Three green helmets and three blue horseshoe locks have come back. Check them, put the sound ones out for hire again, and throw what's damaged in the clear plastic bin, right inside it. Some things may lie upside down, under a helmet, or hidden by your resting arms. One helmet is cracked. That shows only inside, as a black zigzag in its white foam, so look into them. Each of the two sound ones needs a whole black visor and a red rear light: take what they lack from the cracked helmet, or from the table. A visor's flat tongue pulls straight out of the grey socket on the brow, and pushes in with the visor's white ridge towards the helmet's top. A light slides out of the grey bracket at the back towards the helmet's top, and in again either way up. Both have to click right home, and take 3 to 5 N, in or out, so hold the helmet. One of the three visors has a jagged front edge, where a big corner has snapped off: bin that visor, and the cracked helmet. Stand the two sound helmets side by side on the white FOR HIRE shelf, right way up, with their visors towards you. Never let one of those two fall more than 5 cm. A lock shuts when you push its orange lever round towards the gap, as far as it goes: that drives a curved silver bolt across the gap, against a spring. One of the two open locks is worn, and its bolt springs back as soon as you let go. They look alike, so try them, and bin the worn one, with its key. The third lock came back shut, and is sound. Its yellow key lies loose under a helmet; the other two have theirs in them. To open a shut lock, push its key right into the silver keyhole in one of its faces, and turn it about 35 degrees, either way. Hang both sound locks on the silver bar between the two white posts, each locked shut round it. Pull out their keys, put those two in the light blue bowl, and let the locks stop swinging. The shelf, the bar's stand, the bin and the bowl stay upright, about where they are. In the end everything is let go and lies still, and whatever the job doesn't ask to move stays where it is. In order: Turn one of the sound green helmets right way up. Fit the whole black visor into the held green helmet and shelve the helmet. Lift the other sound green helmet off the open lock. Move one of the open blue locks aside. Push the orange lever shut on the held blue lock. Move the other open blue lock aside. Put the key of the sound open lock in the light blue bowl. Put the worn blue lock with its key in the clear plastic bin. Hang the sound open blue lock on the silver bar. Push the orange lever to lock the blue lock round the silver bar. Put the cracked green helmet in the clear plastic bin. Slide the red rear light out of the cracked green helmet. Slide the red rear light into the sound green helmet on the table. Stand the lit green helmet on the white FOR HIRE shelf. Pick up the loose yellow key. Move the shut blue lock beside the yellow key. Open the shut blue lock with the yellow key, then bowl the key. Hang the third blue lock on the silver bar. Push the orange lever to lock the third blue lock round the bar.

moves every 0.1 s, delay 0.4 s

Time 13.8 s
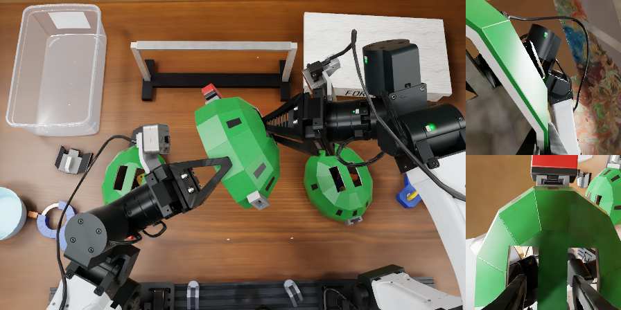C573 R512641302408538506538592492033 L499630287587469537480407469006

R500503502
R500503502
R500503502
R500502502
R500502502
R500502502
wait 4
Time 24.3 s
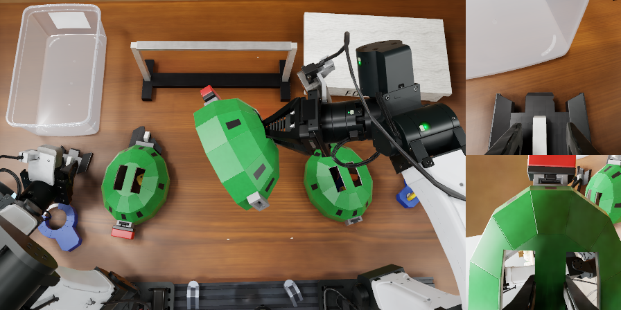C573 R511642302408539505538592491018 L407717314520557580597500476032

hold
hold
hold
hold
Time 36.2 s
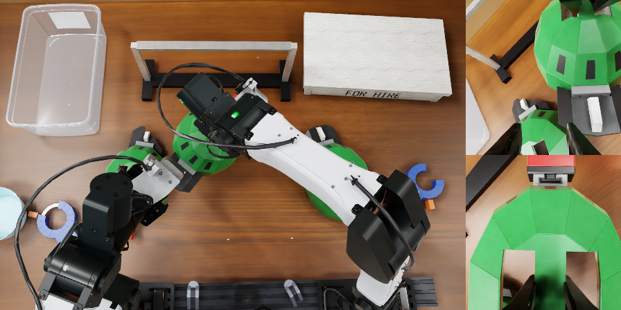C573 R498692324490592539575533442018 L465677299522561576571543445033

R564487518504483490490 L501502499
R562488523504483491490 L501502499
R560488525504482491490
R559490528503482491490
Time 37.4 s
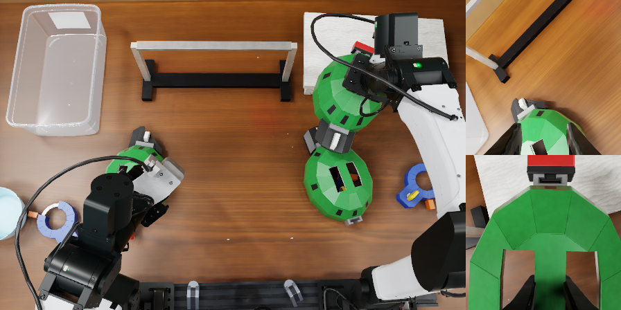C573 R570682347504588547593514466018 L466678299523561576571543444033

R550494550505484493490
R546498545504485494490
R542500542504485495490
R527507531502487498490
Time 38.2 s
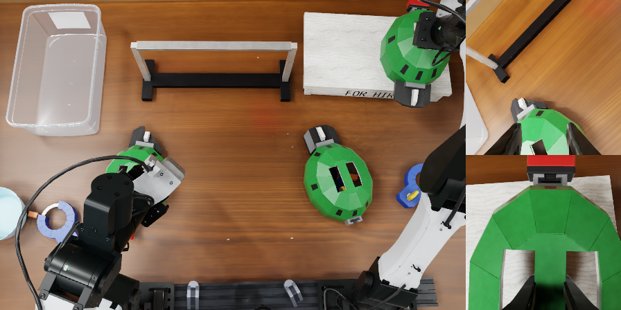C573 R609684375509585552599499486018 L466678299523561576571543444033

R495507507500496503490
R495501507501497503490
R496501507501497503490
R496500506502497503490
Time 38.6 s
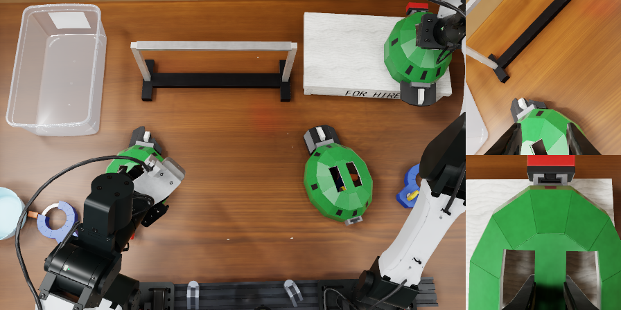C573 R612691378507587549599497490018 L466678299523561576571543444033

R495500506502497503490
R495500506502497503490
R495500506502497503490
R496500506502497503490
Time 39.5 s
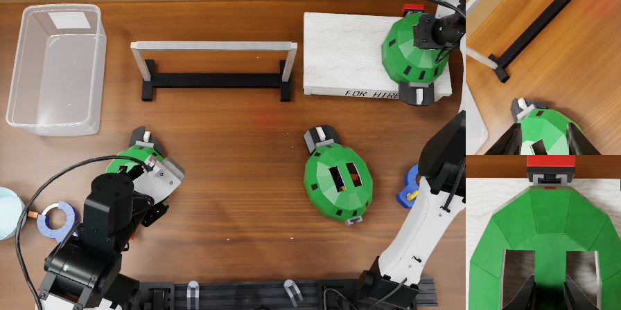C573 R611692379504587549600499493018 L466678299523561576571543444033

hold
R500501499500500500516
R500500499500500499516
R500501499500500499513
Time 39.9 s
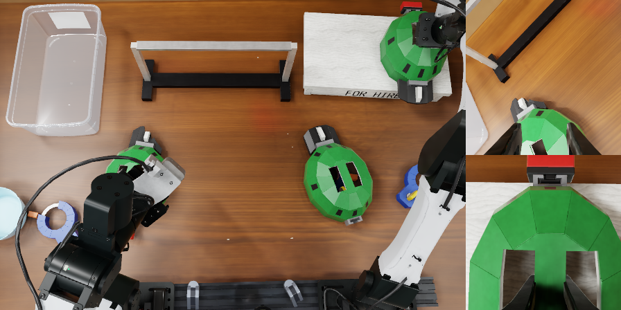C573 R611692380503587550600501494018 L466678299523561576571543444033

R501501498
R501501498
R501502497
R501498497
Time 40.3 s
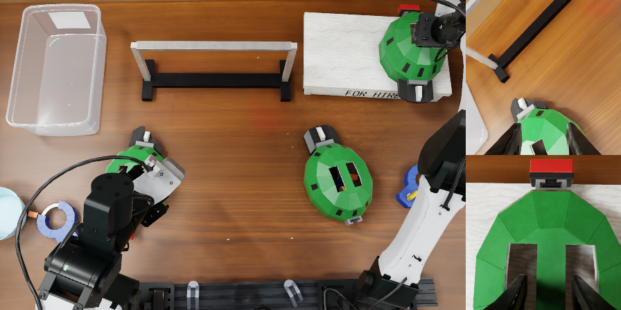C573 R610692380502587550600501494032 L466678299523561576571543444033

R501495496500501499500
R501484496502501498500
R500474495504501498500
R497464490506500497500
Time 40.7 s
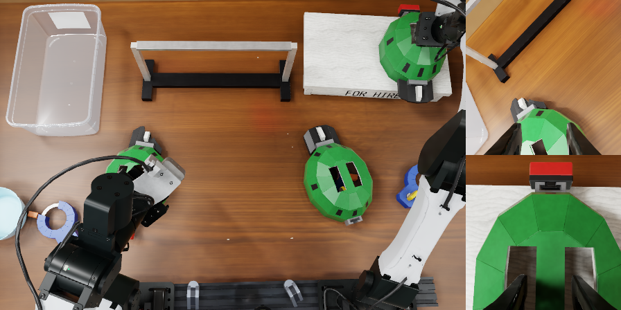C573 R610692380502586551600501494032 L466678299523561576571543444033

R495459486507499497500
R486470473506498497500
R478484463504496497500
R469499449500494498500
R464506444500492499500
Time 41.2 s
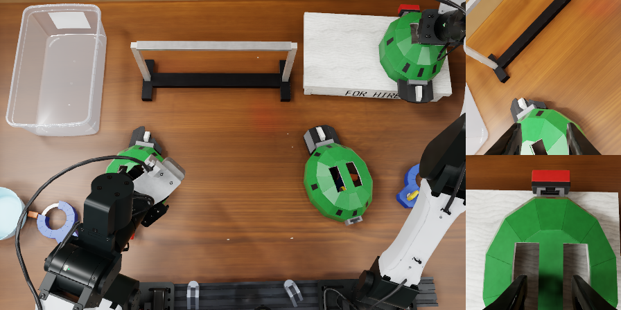C573 R610686379503584554600500494032 L466678299523561576571543444033

R458509441500491499500
R456508441500490500500
R456508441500490500500
R457509442500490500500
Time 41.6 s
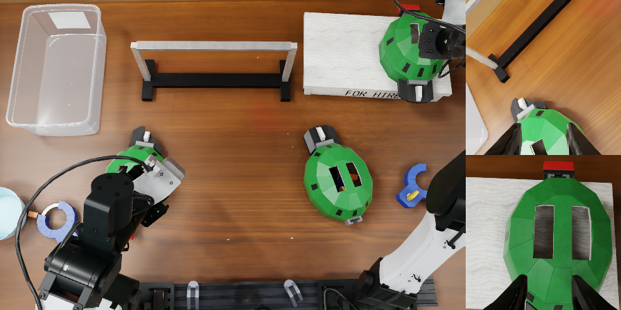C573 R606681369504581558600498496032 L466678299523561576571543444033

R457510442500490500500
R458511442500490500500
R458511442500491500500
R459512442500491500500
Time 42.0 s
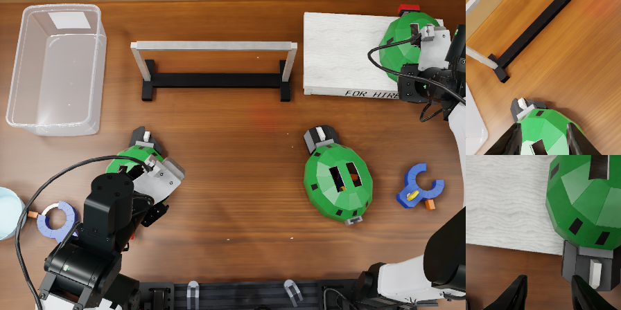C573 R593684349500581558600497504032 L466678299523561576571543444033

R460513442500492500500
R463516440498493500500
R470521449495496500500
R478525459492498499500
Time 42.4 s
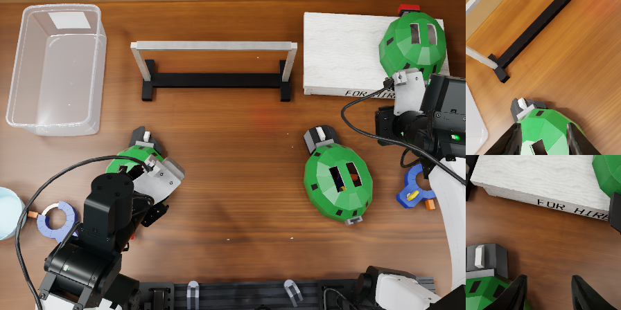C573 R578686326494580559599496516032 L466678299523561576571543444033

R489526475490501499500
R497525485490503498500
R501518493493504498500
R502515494493503498500
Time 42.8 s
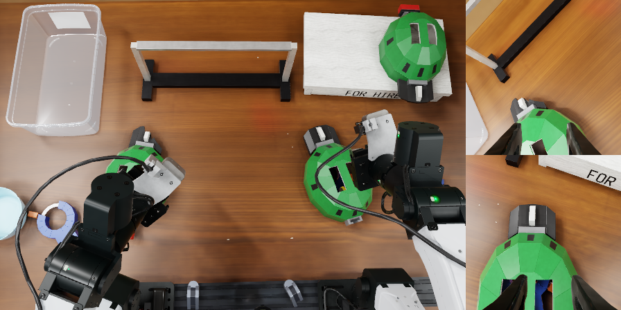C573 R564689308486580559596496528032 L466678299523561576571543444033

R502512495495503499500
R502510495495502499500
R502509495496502499500
R502509495496502499500
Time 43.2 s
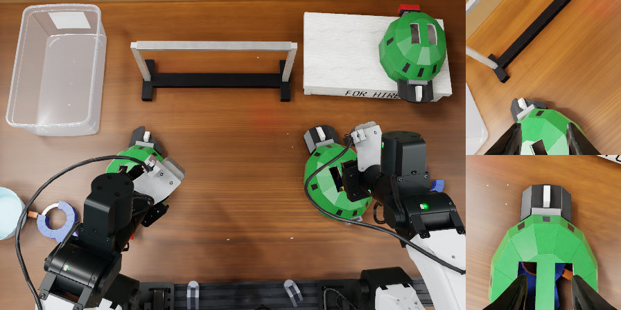C573 R562693304486583554596497528032 L466678299523561576571543444033

R501508496497502499500
R501507497
R501504498
hold
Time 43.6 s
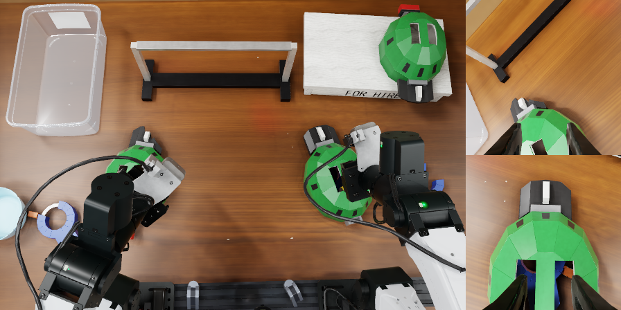C573 R562694304487584553596497528032 L466678299523561576571543444033

hold
hold
R499503499498500500500
R499506499497500500500
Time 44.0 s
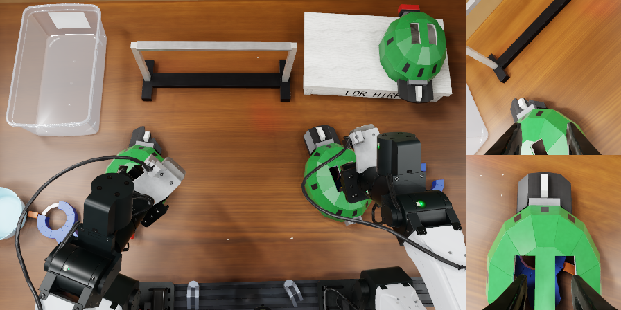C573 R562696303489585551596497526032 L466678299523561576571543444033

R499514499493500500500
R500520499490500500500
R500523498488500499500
R500522497489500499500
R500516498492500500500
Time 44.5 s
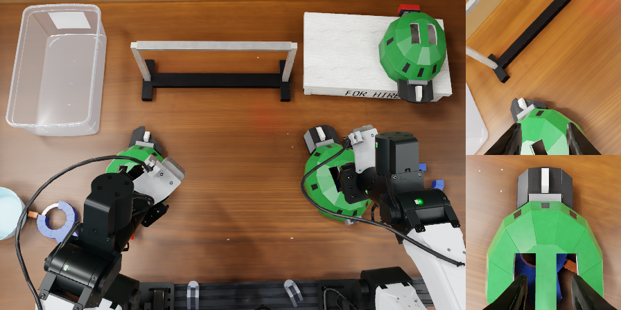C573 R562698303489587548597498526032 L466678299523561576571543444033

R500511500495500500500
R499505501
R499501502
R499499502
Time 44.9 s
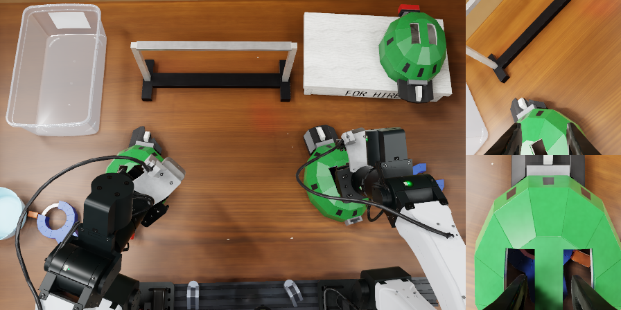C573 R562706301490593535597500526032 L466678299523561576571543444033

R499499502
R499499502
R499499502
R499499502
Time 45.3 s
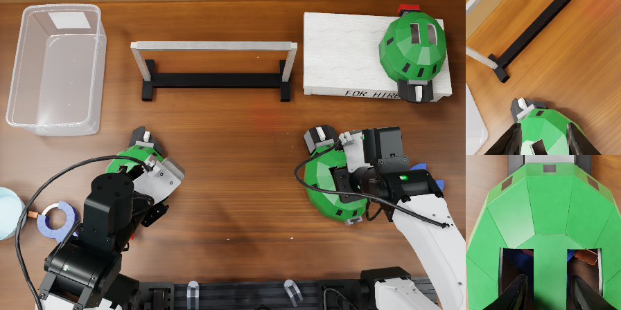C573 R562708301491594532597501526032 L466678299523561576571543444033

R499499502
R499499502
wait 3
R500499501500500500467 L502498500500500496500
R500499501500500500467 L505495499499499492500
R500499501500500500483 L511489498498498483500
R500499501500500500483 L516482497497497474500
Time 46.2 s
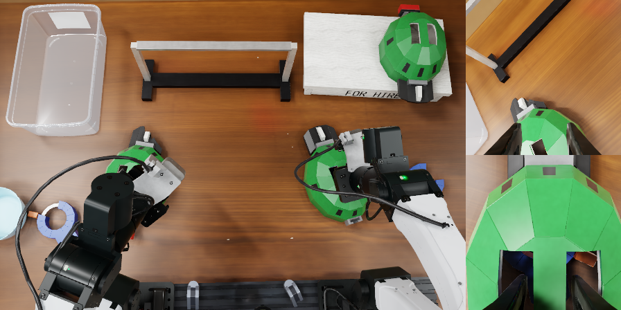C573 R562708301491594532597501526032 L466678299523561576571543444033

R500499501500500500483 L521475496497497466500
L523469496497497461500
L525465496497497459500
L526466495495497458500
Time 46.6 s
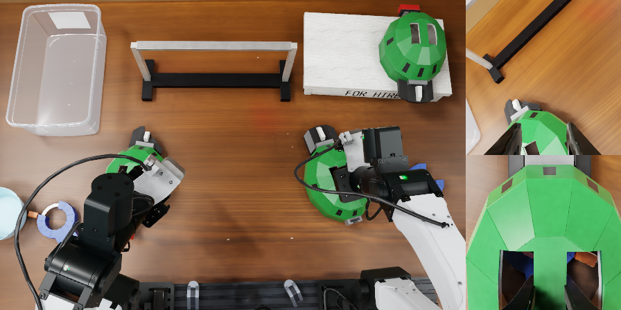C573 R562708301491594532597501526018 L467678298527561574574536443033

R500495501 L525468494494497458500
R500491501 L524472492493497458500
R500480501 L524475491492498459500
R500469502 L524475491491498459500
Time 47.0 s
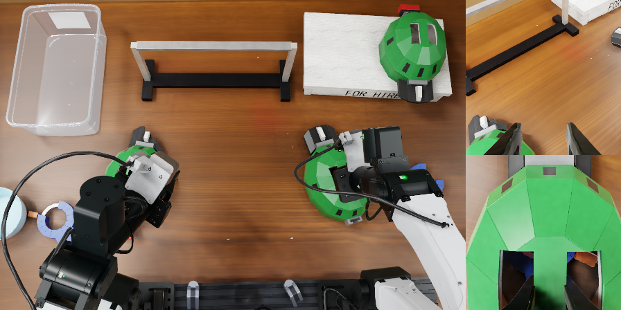C573 R562708301491594532597501526018 L473671297544551574584507446033

R499456506504500501490 L522476492490498460500
R498445512507500502490 L519477492490497462500
R491439514506503509490 L512482495491497469500
R484436513505505515490 L506486498492495476500
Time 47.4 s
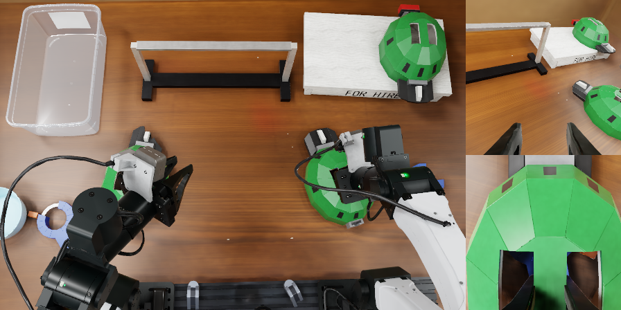C573 R563707299491596528597502526018 L480663296558532575581471449033

R472436513501508525490 L500491501495495485500
R464439512497511533490 L497492502498496491500
R459441512495513538490 L496493502500497495500
R455439510494513541490 L497493501501498497500
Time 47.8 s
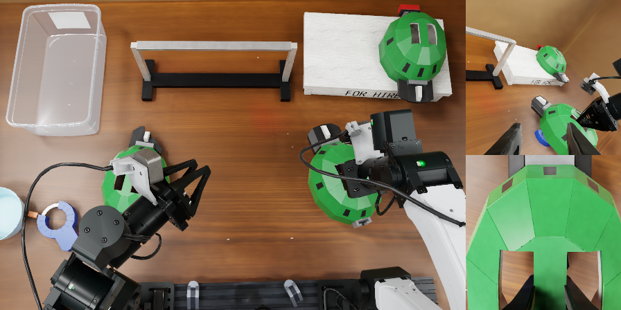C573 R562693299489596525597504525018 L488657293568515572564441452033

R453436508494513543490 L497493501502498498500
R452434507493513544490 L497493501502498498500
R452432505492513545490 L497493501
R453430504491513546490 L498496500
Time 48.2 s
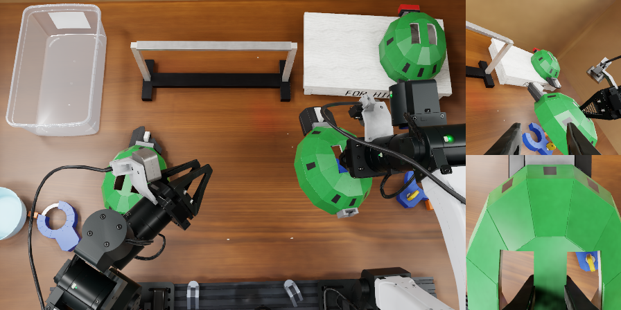C573 R554677302467592522594531512018 L488657294567513573560433456033

R455430502491513545490 L499497500
R456430501491511544490 L499497500
R465438494491508537490
R472449484491503530490
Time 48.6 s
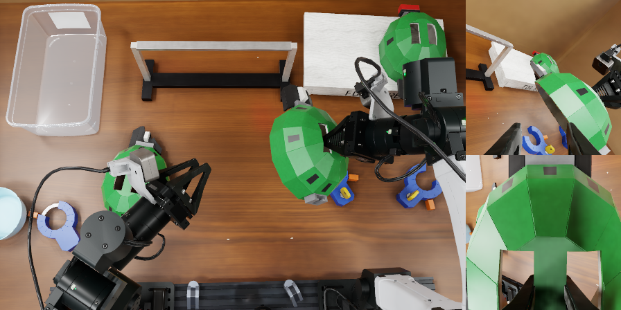C573 R541662306439576522577563495018 L488656294567511574560433456033

R482466481492500521490
R488478483495498514490
R492484485498497509490
R493485486501496507490
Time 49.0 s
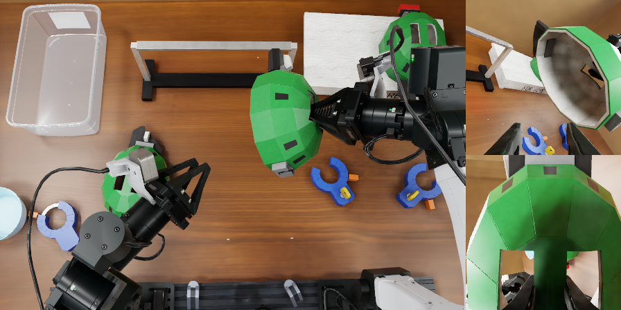C573 R532649312422555531552584483018 L487655294566511574560433456033

R493484486503495507490
R493484486504495506490
R494486488503495505490
R496490492502496504490
